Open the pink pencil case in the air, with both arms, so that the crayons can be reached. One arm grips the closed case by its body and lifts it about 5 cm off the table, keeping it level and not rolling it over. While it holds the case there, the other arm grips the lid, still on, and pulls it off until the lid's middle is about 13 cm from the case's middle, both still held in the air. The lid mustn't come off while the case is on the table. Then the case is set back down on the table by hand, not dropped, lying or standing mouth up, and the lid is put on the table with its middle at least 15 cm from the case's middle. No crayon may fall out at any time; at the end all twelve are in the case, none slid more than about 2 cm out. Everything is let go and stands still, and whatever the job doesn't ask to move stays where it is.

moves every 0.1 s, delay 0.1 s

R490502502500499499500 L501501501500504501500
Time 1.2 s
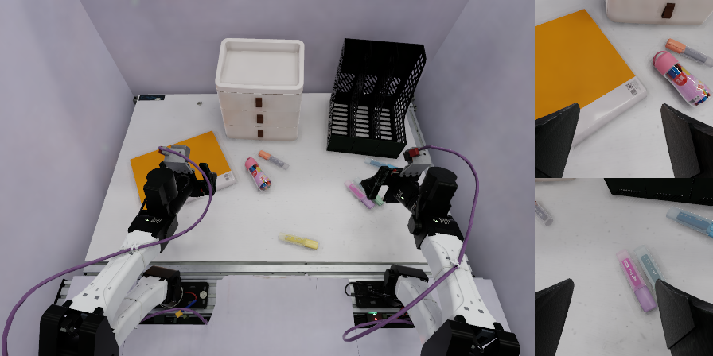C560 R576681349473540588595527516082 L449676356522531593597483483082

R481503503500498498500 L503503501500508502500
R467505505500496497500 L506504502500514503500
R461506508501496496500 L507505502501519504500
R468504510502499496500 L508501503502519503500
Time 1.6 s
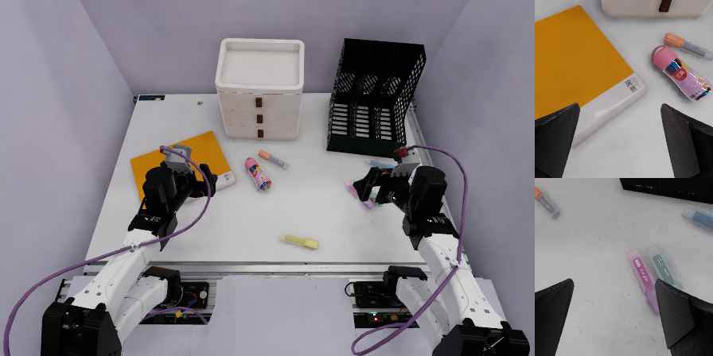C560 R566683348468543585594524523082 L449678356528534590596484477082

R469503512503500496500 L511497503504521503500
R469501514504501496500 L514494504506523503500
R472498514505501497500 L513490505507522502500
R468495516506501498500 L513487507508523503500
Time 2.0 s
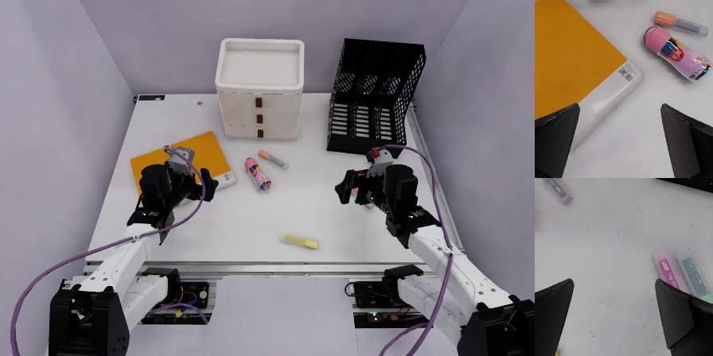C560 R554688349465548580594520529082 L450684355541539582591484462082

R467491518507501498500 L513483508509524503500
R468488518508501499500 L512480510510522502500
R463484520509500500500 L511482509510522502500
R461479524510501501500 L511486507508523502500
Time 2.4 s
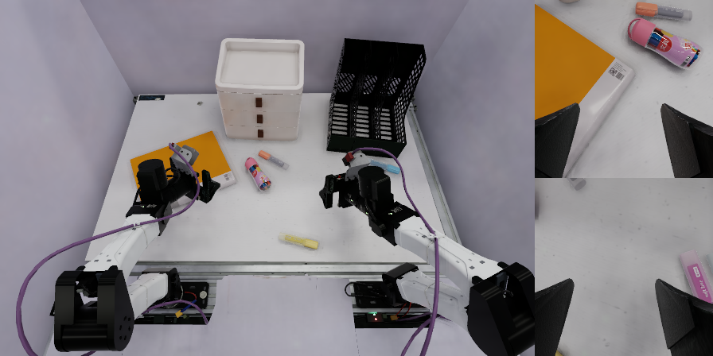C560 R545694349465552578594514532082 L453684356555538574583486446082

R463477523510500502500 L510487506508521502500
R459479522510499501500 L510488506507522503500
R458481522509500501500 L511491503506523503500
R460481521509500502500 L510492502505522502500
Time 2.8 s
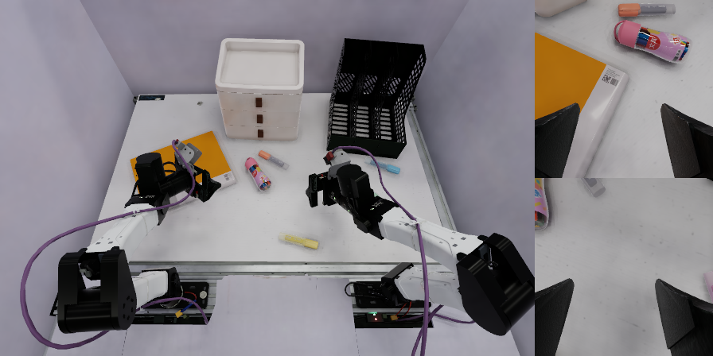C560 R534694352464552577592509537082 L455684357566537565572490432082

R457482520508499502500 L509494501504522502500
R457483520508499502500 L509495500504523502500
R459482519507499502500 L508495500504521502500
R455484518507498502500 L509496499503522501500
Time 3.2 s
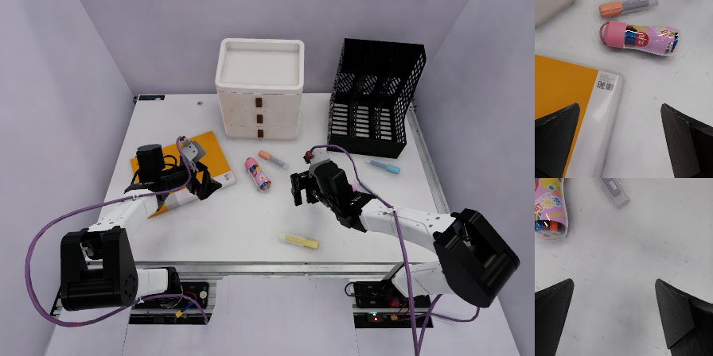C560 R522696355462553576591505542082 L456685359576539553559494420082

R455485518507498501500 L509497497503523501500
R459485517507499502500 L508496497502521500500
R457486516506498501500 L508497496502521500500
R460487515506498501500 L508497494501520500500
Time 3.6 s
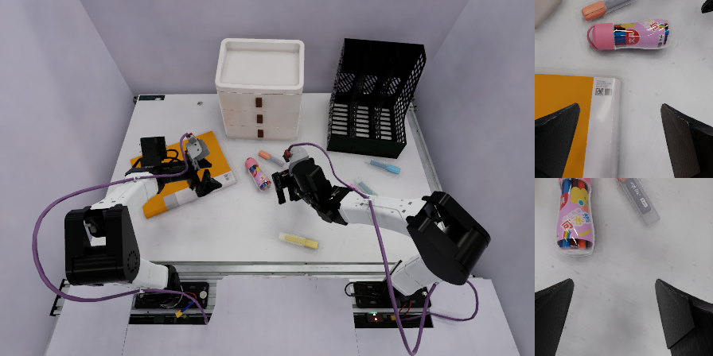C560 R511697357461554575589502545082 L458686360582541539544497410082

R460486515506498501500 L508496494501519499500
R469488512505499501500 L507495494500516498500
R475489510504499500500 L508494492500514497500
R479489509504499500500 L508493492500513496500
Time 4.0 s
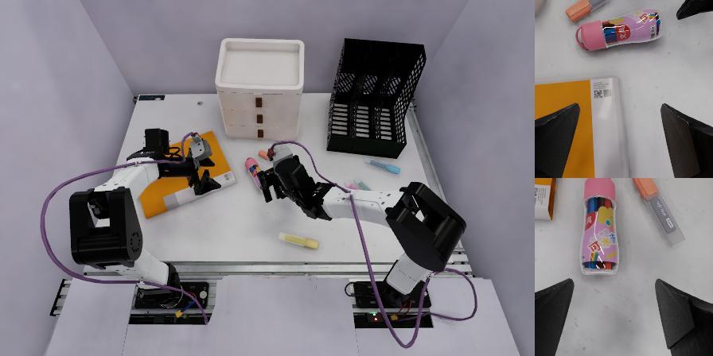C560 R502698360459553574588501548082 L458688360585544528531499405082

R479489509504499500500 L508492493500511496500
R481491507504499499500 L508492494500510496500
R484492506503499499500 L508491495499509495500
R485492506503499499500 L508490496499508495500
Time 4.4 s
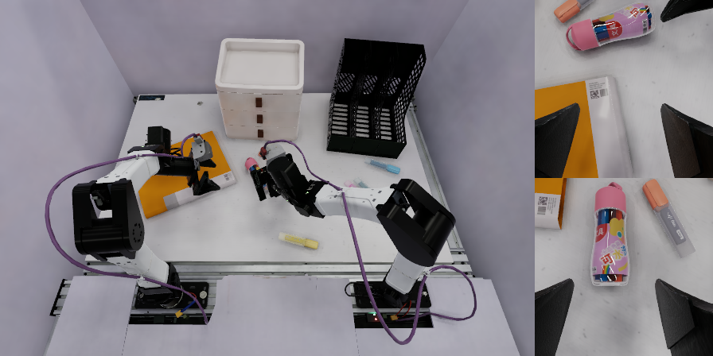C560 R497698361458553574587500549082 L458689359586546521524500403082

R486491506503499500500 L507490497499507495500
R485491506504499500500 L508490496499507495500
R486492505503499499500 L508490496499506495500
R488491505503499500500 L508490497499505494500
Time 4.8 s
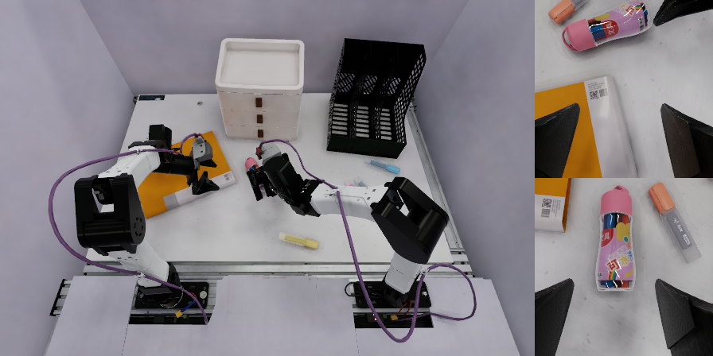C560 R495698361458553574587499550082 L458689360587546518520501402082

R490489505503500500500 L508490496499504494500
R493489504503500500500 L508489496498503494500
R493489504503500500500 L508488497499503494500
R493489504504500501500 L508488498499503494500
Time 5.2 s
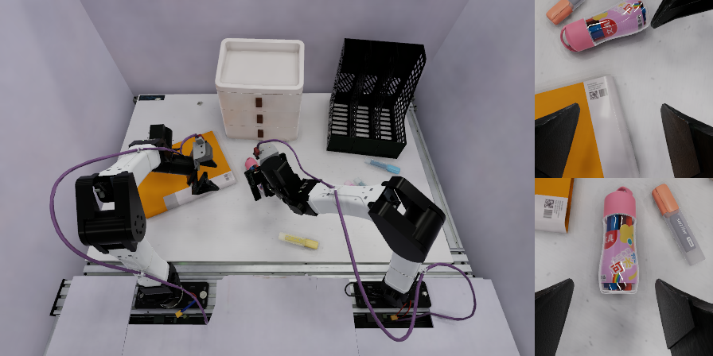C560 R494698362458553574586498550082 L458689359587547517518501402082

R493490504504500501500 L508488499499502494500
R493489504504500501500 L508488499499502494500
R493489504504500501500 L508488499498502494500
R493489504503500501500 L508489498498502494500
R493489504503500501500 L508488498498502494500
R493489504503500501500 L508489498498502494500
R493489504503500501500 L508489498498502494500
R493490504503500501500 L508489498498502494500
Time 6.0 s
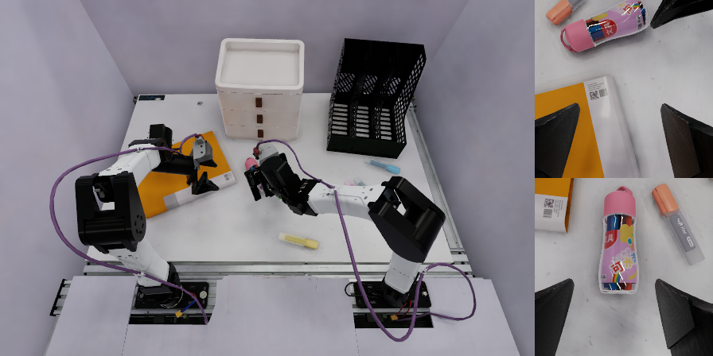C560 R494698362458553574586498550082 L458689359587547517518501402082

R494490504503500501500 L508489498498502494500
R496494503 L508489498498502494500
R498497502 L507490498499502494500
R498498502 L505493498499501495500
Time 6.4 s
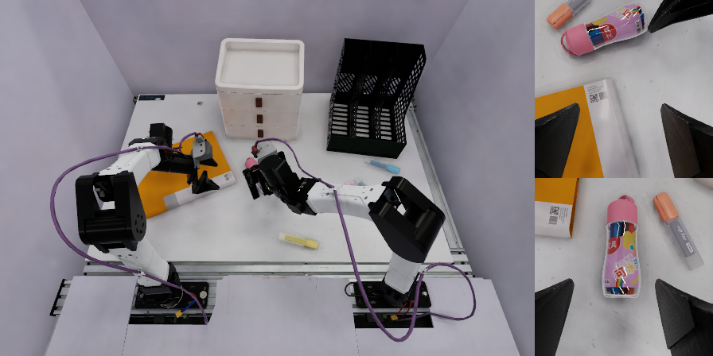C560 R493696362458552574586498550082 L459687359588544515517500401082

R498498502 L503496498499501497500
R498497502 L502498499
R498497502
R498497502
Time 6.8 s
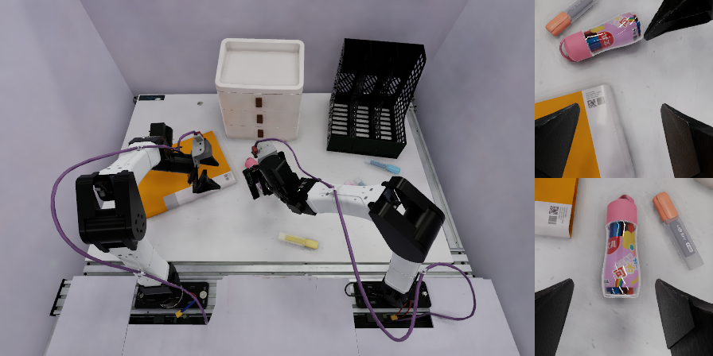C560 R493696362458552574586498550082 L460687359589543514517498401082

R498497502
R498497502
R498497502
R498498501
R499498500
hold
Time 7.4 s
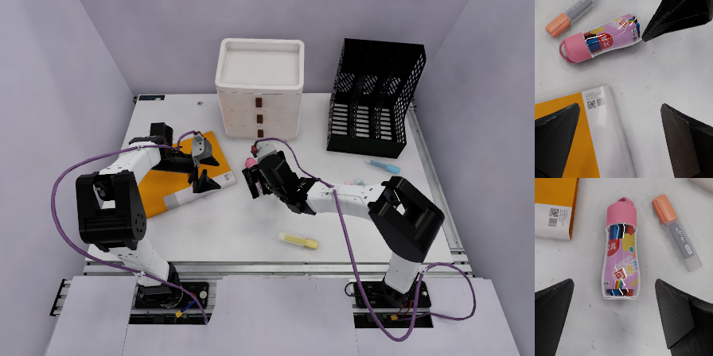C560 R493696362458551575586497550082 L460686359590542514516498401082

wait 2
R499506504
R499513507
R499520510
R499522511
R498518511
R499510509502500503500
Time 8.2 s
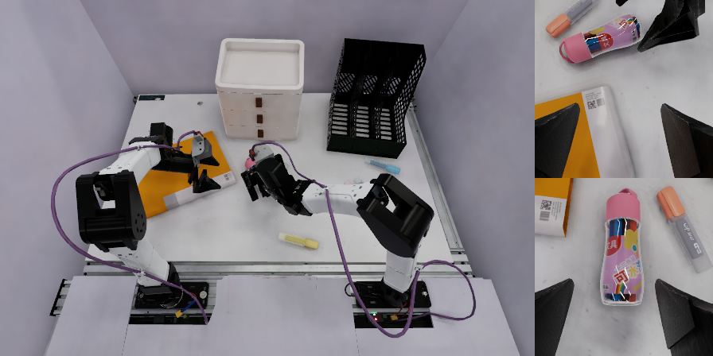C560 R492703364459553574586496551082 L460686359590542514516498401082

R500508509501500503500
R501506509501500503500
R501509508
R502511507
